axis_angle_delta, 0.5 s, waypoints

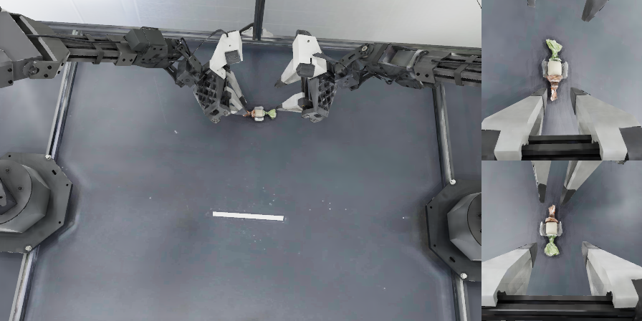R 253 -55 70, -4 71 -71, 100 6 1, 47. L 238 30 33, -18 -71 -68, -94 -8 33, 24. Camera -160 16 858, 32 1 -95, 6 -100 1

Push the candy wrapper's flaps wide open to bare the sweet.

right position: 0.1 -0.7 1.0; rotation: -0.51 0.25 -0.82 0.1; gripper: 4.7
left position: 0.0 1.2 3.3; rotation: -0.77 -0.63 -0.05 0.4; gripper: 3.5
